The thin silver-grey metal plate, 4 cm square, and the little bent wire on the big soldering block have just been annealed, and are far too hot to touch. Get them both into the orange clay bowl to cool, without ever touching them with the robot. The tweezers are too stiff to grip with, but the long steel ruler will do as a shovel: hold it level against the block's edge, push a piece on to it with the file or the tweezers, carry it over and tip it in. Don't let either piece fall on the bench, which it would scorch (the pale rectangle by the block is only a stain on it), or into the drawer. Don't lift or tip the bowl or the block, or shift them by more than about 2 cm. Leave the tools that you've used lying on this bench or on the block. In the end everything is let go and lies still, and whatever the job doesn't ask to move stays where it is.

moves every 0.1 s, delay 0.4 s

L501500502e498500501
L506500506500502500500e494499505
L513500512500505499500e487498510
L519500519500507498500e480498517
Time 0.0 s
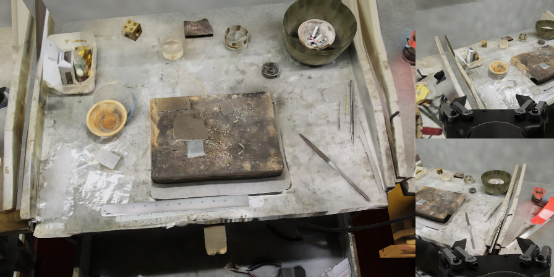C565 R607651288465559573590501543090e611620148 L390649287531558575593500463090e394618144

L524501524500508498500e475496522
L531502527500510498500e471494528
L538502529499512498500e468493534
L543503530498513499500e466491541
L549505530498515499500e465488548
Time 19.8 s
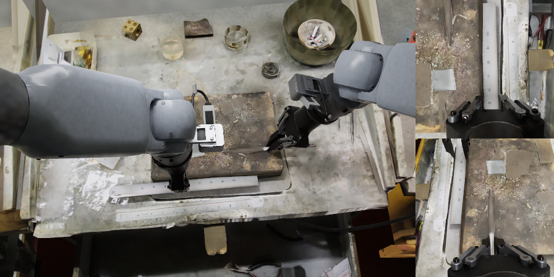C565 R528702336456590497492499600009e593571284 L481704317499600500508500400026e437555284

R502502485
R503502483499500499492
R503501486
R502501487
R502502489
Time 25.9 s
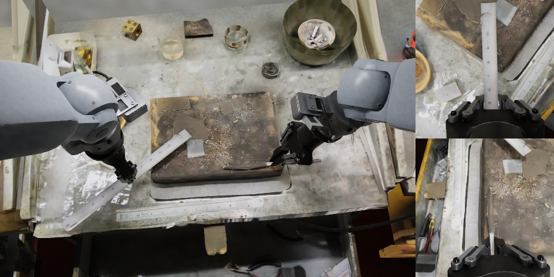C565 R529701327457590497492500600009e596567280 L450697319500600499570499428026e427545274

L485500503500489500490
L484500503500489501490e506497500
L491500502500494501490e511497501
L490499502500495501490
L490499503501493500490
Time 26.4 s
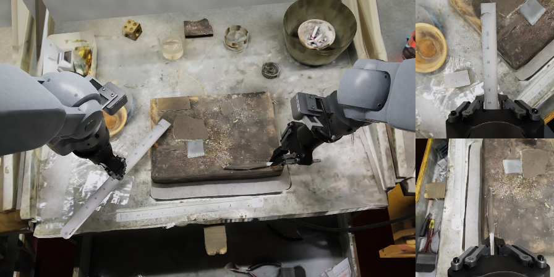C565 R529701327457590497492500600009e596567280 L443696320500600499583499444026e427544274

L488500503501492501490
L490500502500493501490
L492500501500495500490
L492501501500495500490
L492501501500495501490e505499501
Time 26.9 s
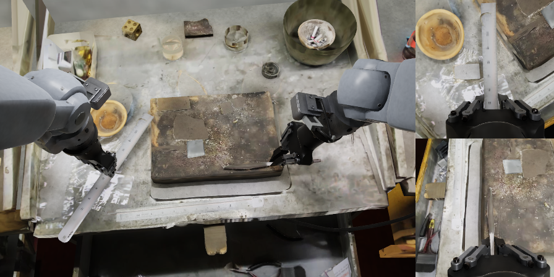C565 R529701327457590497492500600009e596567280 L439696321500600499589500454026e427544274

L492500502500495501490e506499502
L493500501500495501490
L493500501500496500490
L493500501500496500490
L493500501500496500490
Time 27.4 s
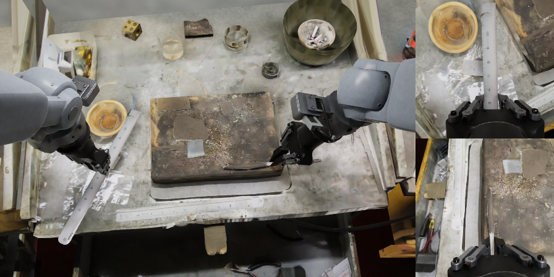C565 R529701327457590497492500600009e596567280 L436696322500600499593500464026e427544273

L494500501500497501490
L494500501500496501490
L494501501500496501490
L493501501500496501490
L493501500500496500490
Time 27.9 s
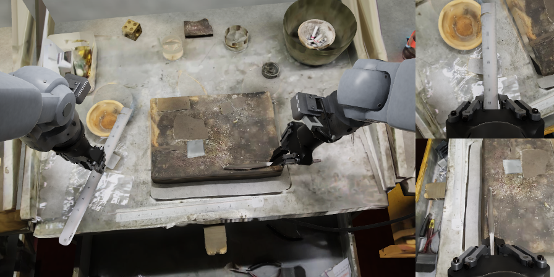C565 R529701327457590497492500600009e596567280 L434696322500600499595500469026e427544273

L493501500500496500490
L494501500500496501490
L496500500
L497501499e496501500
L498501499e496502500
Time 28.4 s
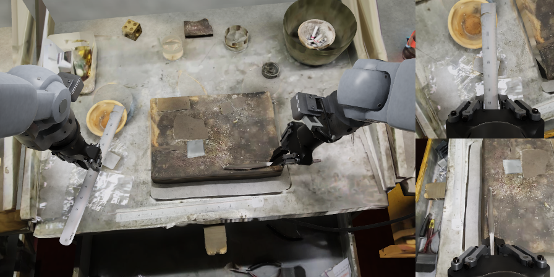C565 R529701327457590497492500600009e596567280 L431696323500600499597499477026e426544273

hold
hold
hold
R497499502 L499501497498501493490
R494498504 L498502495497501486490
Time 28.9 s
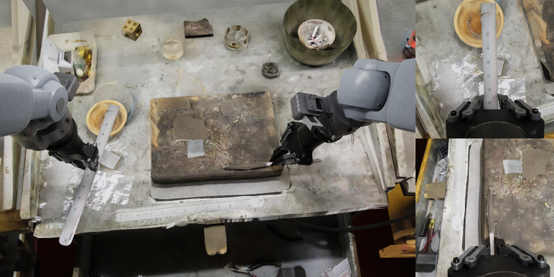C565 R529701327457590497492500600009e596567280 L430696323500600500598500479026e422545273

R492498506 L495503499497498483490
R492498507 L496503501496498483490e484515503
R491499507 L496502503497499484490e495514508
R491499508 L493502503498500486490
R491499507 L494501502498499490490
R492499508 L496501502499499493490e506508509
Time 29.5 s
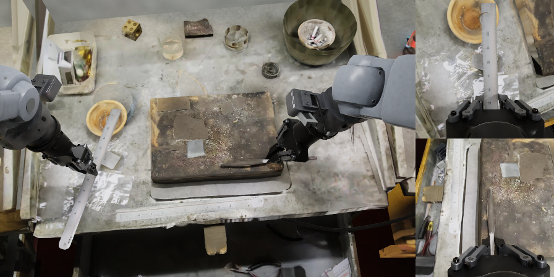C565 R526700329457590497492500600009e594567281 L432697321524597493595475479026e414549272

R491500507 L499500502500500496490e518501512
R491501508500500499492 L495502500
R491500507 L502499499500499502490
R492500507 L510496499501499503490e524489504
R496500505 L509496498e525490506
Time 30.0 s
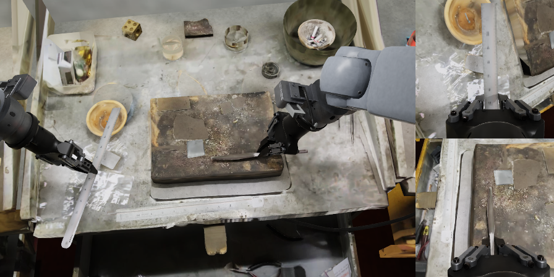C565 R521700333457590497492500600009e590568284 L431698321540591490589459479026e414554275

R495500505 L507497496500503503490
R493500506 L508498495501504503490
R491500507 L513497496503511503490
R491501507 L513499495504516504490
R491500508500499499492 L514499497505518504490
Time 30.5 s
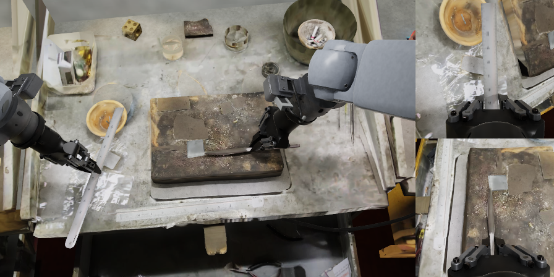C565 R518700336458591497492500600009e586569286 L433697321536593490590463479026e423551277

R491500507 L513499496504518503490
R491500509 L512500496504517503490
R492501508 L513500496504517503490e497494495
R492500507 L513500495504518504490e491495493
R491500507 L515499497505517503490
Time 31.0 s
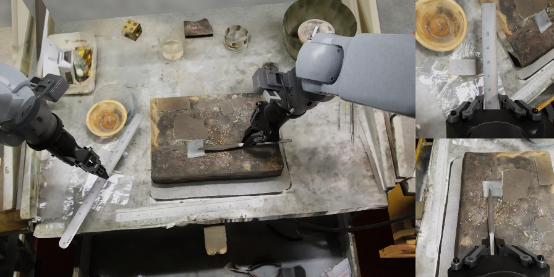C565 R513700339458591496490500600009e582571288 L439696319526596488582472450026e429547277

R491500508 L516499496505517502490
R491500508e497509504 L514499495504518503490e496496496
R492500508e499510503 L512500495504518504490e490498495
R491500507 L515499497504517502490
R492500508 L515499495504517503490
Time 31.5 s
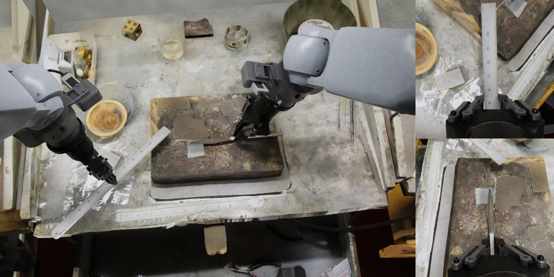C565 R508700343459591496490500600009e578573290 L445697317515598489562483424026e430545275

R491500508500499499492 L513500496505517504490e497498497
R492500508 L514500495504518503490e490500497
R492500508e499510503 L515499495504517502490
R496500504e504509501 L510499497502510501490
R498500502 L509500497502510502490e491502499
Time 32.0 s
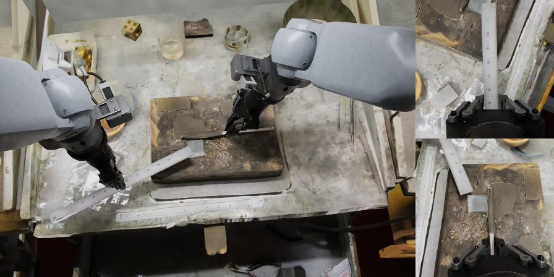C565 R504700347459591496490500599009e576577292 L450697315504600494535493407026e431543274

R501500501 L508501498504514503490e488504499
L511501496502510500490
L506504497500504500490
Re507506500 L502507500
Re508507499 L502507501501502500490e489510504
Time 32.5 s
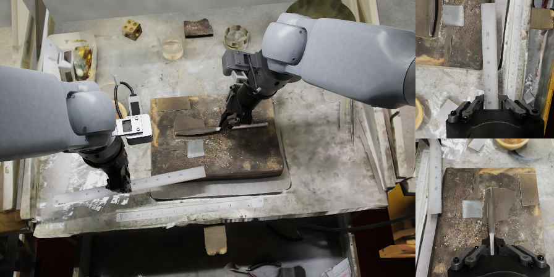C565 R502700348459591496490500599009e575579293 L455697314499600499513500401026e429544274

L502506502e487510503
L503506501
L502504501
L501503503
L501504503
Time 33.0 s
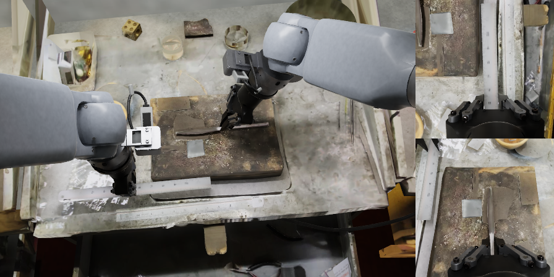C565 R502700348459591496490500600009e576580293 L455700313499600500509500400026e427546275

Re507506499 L500505503
Re507507499 L500504502
L501504503e494506502
L501505503e494507503
L501505503
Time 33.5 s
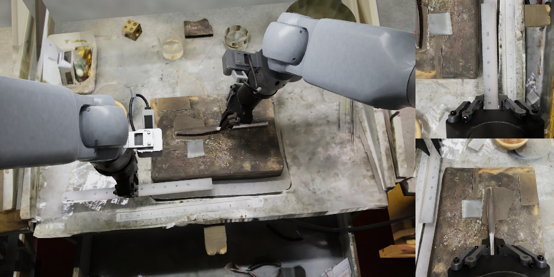C565 R502700348459591496490500599009e577581293 L456702314499600500509500400026e425548277

L500502502
L500500504
L500500506
L500500506
Re505505500 L501500503
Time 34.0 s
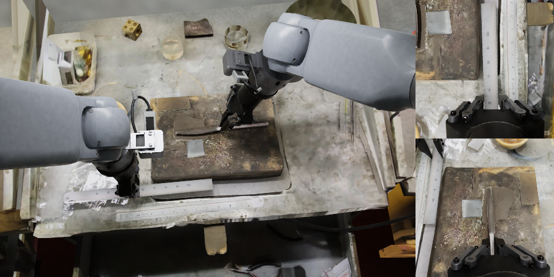C565 R502700348459591496490500599009e578582293 L456704314499600500509500400026e425550278

Re505505500 L501500503
L501500503
L501499502
L501499502
L501499502
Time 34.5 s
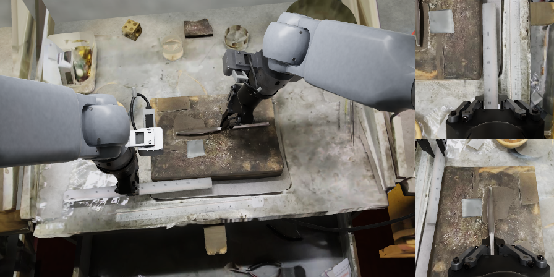C565 R502700348459591496490500599009e579583293 L456704315499600500509500400026e425551278

L501499502
L501499502
hold
hold
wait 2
R501505499
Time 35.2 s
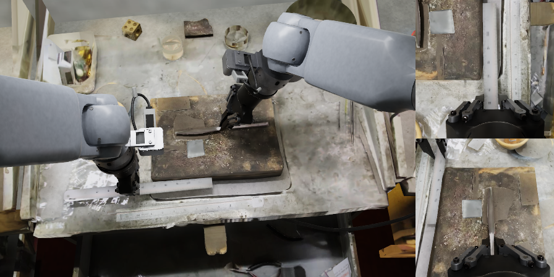C565 R502700348459591496490500599009e580584293 L456704316499600500509500400026e425551278

R501511499
R501509494
R502503489
R502501484
R501502489
R501502490500500499492
R502501487
R502501482
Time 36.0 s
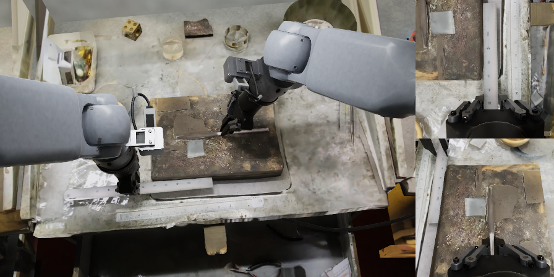C565 R502702344459591496490500600009e582584292 L456704316499600500509500400026e425551278

R501502487
R501502487
R502501485500500499492
R502501482
R501502487
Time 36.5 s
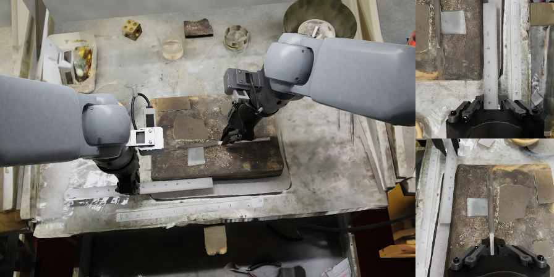C565 R502702339459591497490499600009e585582290 L456704316499600500509500400026e425551278

R501502488499500499492
R502501487
R502501485
R502502488
R501502491
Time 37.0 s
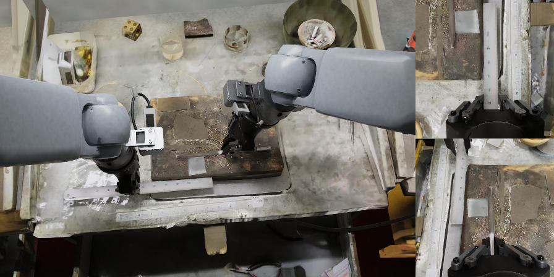C565 R503702334460592497490499600009e587580289 L456704316499600500509500400026e425551278

R501501491
R501501490
R501502491
R502502492
R502501492500500499492
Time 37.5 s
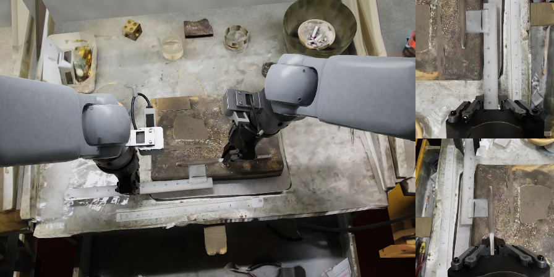C565 R503702329461592496490500600009e589579288 L456704316499600500509500400026e425551278

R502501492
R501502492
R501501496
R501499497
R501497499
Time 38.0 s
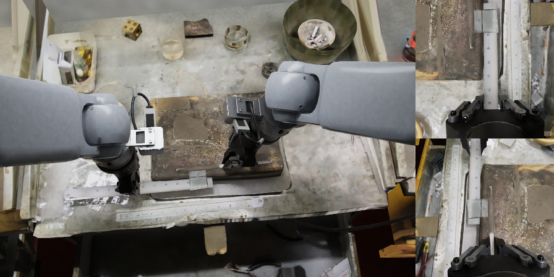C565 R503702325461592496490500599009e590578287 L456704316499600500509500400026e425551278

R501495502
R500496505
R500499507
R499499507
R499500506
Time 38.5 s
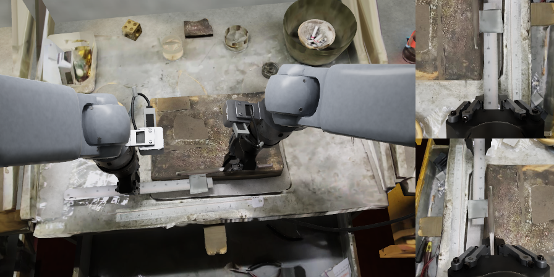C565 R503701324462592496490500599009e590578287 L456704316499600500509500400026e425551278

R499500505
R499500503
R499500502
hold
hold
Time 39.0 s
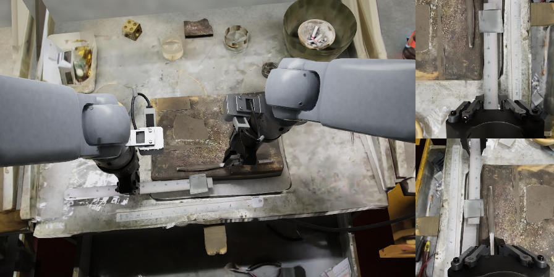C565 R504701327462592496490500600009e590578287 L456704316499600500509500400026e425551278

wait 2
R503500502 L499497499
R507500505 L499494498
R510500507 L496490497
R511500507 L492489496
R508500505 L491492494
R506500505 L490493494
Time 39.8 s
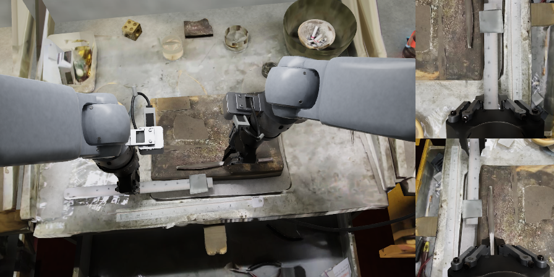C565 R504701328461592496490500599009e590578287 L456703316499600501509501400026e424550277

R505501504 L488493494498498500490
R505502503 L489494495499497501490
R504503502 L490497497499491501490
R502504501 L490499497499485500490
R502503500 L488500500499483500490
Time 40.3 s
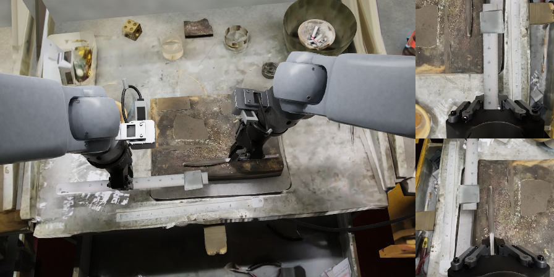C565 R507701330461592496490500599009e590578287 L452698317499600501510501401026e422547274

R501501500 L488501501499483500490e504498500
L488501502499484500490e510496502
L486501502499484501490
L487501503499483501490
L488502502499483500490e508498502
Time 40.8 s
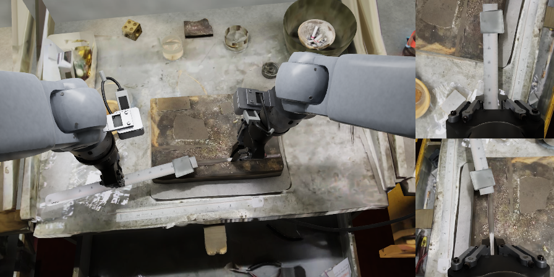C565 R508702330461592496490500600009e591578287 L447696318500600501538500407026e420546272

L488502501499483500490e513496503
L486501501499484502490
L487501502499484501490
L489502501499485500490
L491502499499490500490e512498503
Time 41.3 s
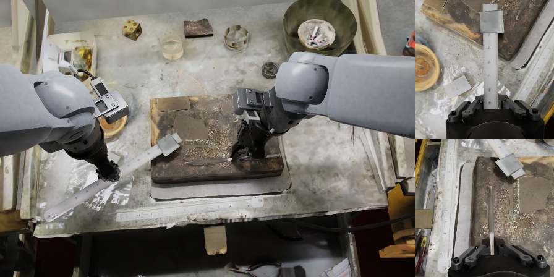C565 R508702330461592496490500600009e591578287 L443696320500600500562500422026e422545273

L493502498498491500490e516497504
L491501499499490501490
L490501500499489501490
L493502498498490500490
L493502499499491500490
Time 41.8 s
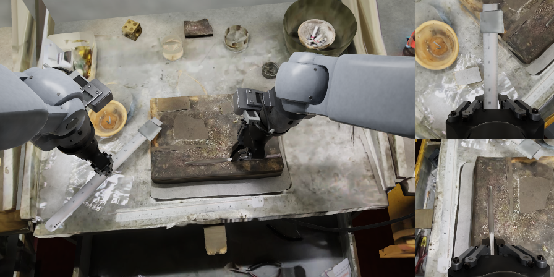C565 R508702330461592496490500600009e591578287 L439696322500600500579500439026e424544273

L493503498499492500490e508499502
L494502497499492500490e509499503
L495502497499495501490
L495502497499496501490
L495502498499494500490
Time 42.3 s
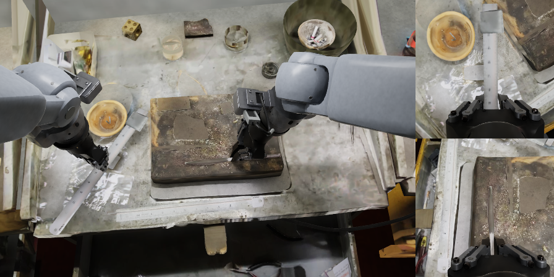C565 R508702330461592496490500600009e591578287 L435696324500600500589500455026e426544274

L494502498499493500490
L494502497499492500490
L495502497498493500490
L495502497498494500490
L494502498499493500490
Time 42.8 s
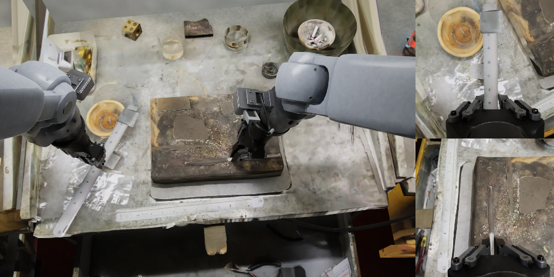C565 R508702330461592496490500600009e591578287 L433696325500600501593501464026e428544274

L494503498499493500490
L495503497499495500490
L497503496
L498502495
L499502495
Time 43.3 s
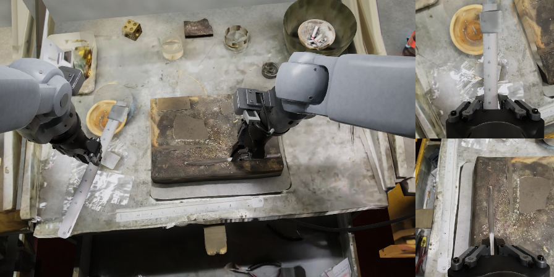C565 R508702330461592496490500600009e591578287 L431695326500600500597500476026e428544274

L499502495
L500502496
L500502497
L500501498
hold
hold
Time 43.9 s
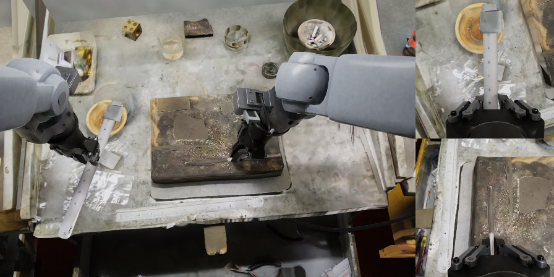C565 R508702330461592496490500600009e591578287 L431696326500600500598500478026e428544274

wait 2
R500500500500500500537 L500501500498499493490
R500500500500500500537 L500503499497499486490
R500500501500500500530 L496503503497498484490
R501501500500500500512 L497503503497499483490e482516503
R500496500 L498501505498499483490e491516507
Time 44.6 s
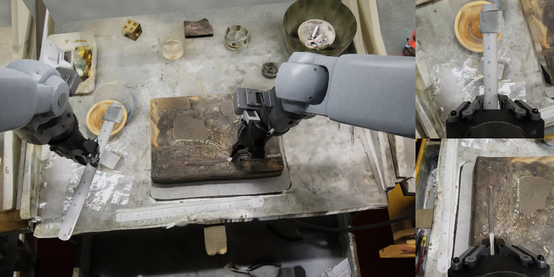C565 R508702330461592496490500600015e591578287 L431696324504600497597495478026e425546275

R500490500 L494501504498499486490
R501485500 L495501504499499490490
R501484500 L496501503499500494490e507508509
R503485499 L500499503e520502512
R504485499 L496501503
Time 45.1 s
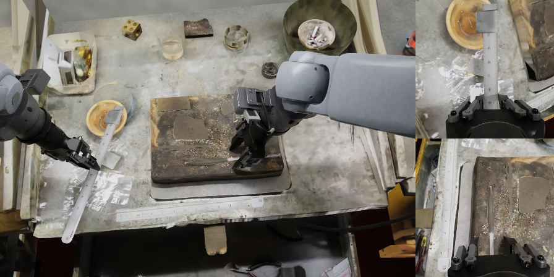C565 R508701330462592497490500600045e591577286 L432697324534593491591465480026e416553276

R505486499 L504499501501500502490
R506487499 L511497499501500503490e523490504
R504491499 L511496499e525491505
R503492500 L508498499501501503490
R504491499 L510499500501501504490
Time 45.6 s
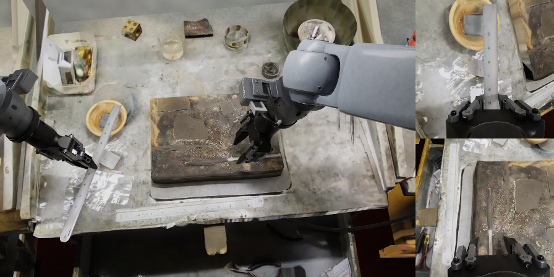C565 R511693331462592497490500600045e594573284 L432698324538592490590461481026e419555278

R505491500 L514497501501502503490
R504491499 L515498503502502503490
R503491499 L514500504502502504490
R503491499 L517500505502503504490
R503493499 L512499504502503503490
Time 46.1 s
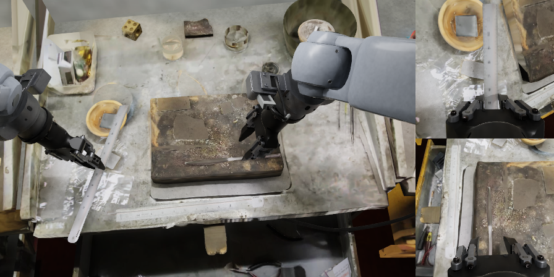C565 R514690331462592497491500600045e596571282 L437697324534594491591465480026e427551279

R503493499 L512499504502502503490e500497498
R503492499 L513500505502502503490e498497498
R503492499 L519499505502503503490
R502494499 L513500504501502503490
R500496499 L513500504501502503490e498499499
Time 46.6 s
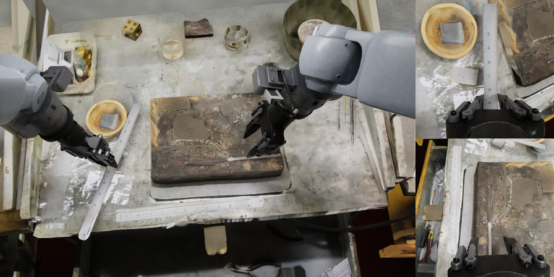C565 R516686331462592497491500600045e597569280 L443697326526596493593473475026e433549279

R499497498 L512500505502502504490e494499498
R499498498 L519499505502503503490
R499498499 L514499503501503502490
R499499499 L512500503502503502490e497500500
R499499499 L512501504502502504490e495501499
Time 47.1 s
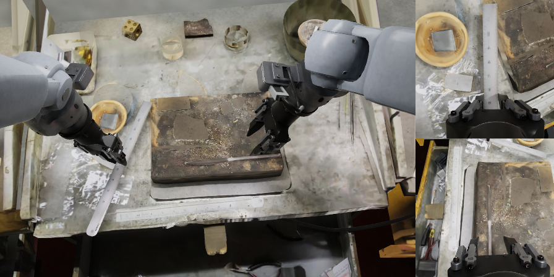C565 R517685331462592497491500600045e598568279 L448698327520598495594479472026e433548279

L518500504502502503490
L515500503501502502490
L513500503501503503490
L513501504502503504490e495504502
L515501505502503504490e490506502
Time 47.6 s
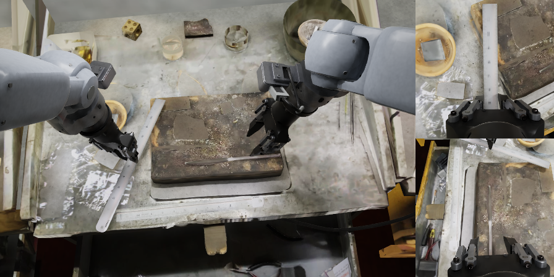C565 R517685331462592496490500600045e598568279 L455698329514599497593486467026e433548279

L515500503
L514500503501502501490
L510500505502502503490
L511501504502502503490e494506502
L510501503501501502490e488508502
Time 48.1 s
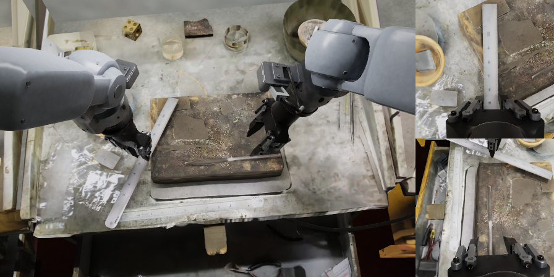C565 R517685331462592496490500600045e598568279 L460698330508600499593492464026e434550280

L511500501501501501490
L510500503
L508501503501501501490e495506502
L506501503e490508503
L507502502501501500490
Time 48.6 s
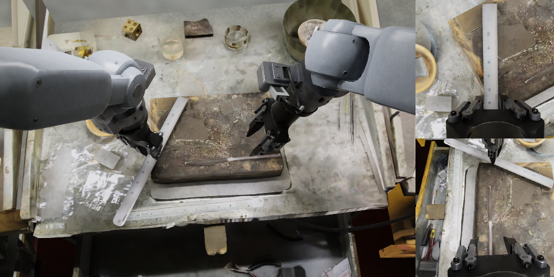C565 R517685331462592496490500600045e598568279 L464698331504600501592497462026e434551281

L507501503
L506502502501501502490
L506502502e495508503
L506501503e490509503
L505502502
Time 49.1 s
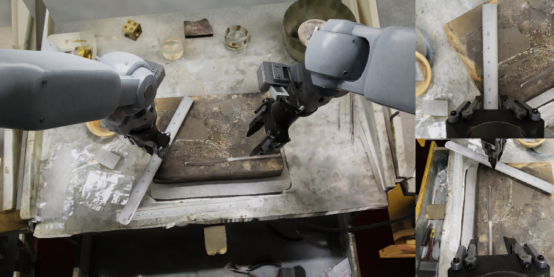C565 R517685331462592496490500600045e598568279 L466699332503600502592498460026e432553282

L504503502
L503504502
L503504503e494508503
L504504502e493509503
L503502501
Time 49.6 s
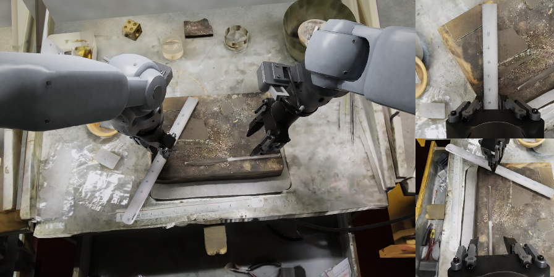C565 R517685331462592496490500600045e598568279 L468700332501600502592500460026e431556283

L502500501
L501499502
L501499502
L501499502
L501499502
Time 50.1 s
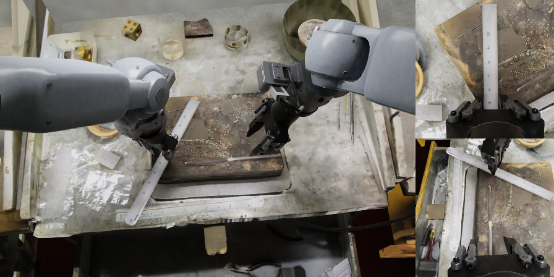C565 R517685331462592496490500600045e598568279 L469702332501600502591500460026e430558284

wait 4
L500500500500500500520
L500500500500500500520
L500500500500500500517
L500500500500500500505
hold
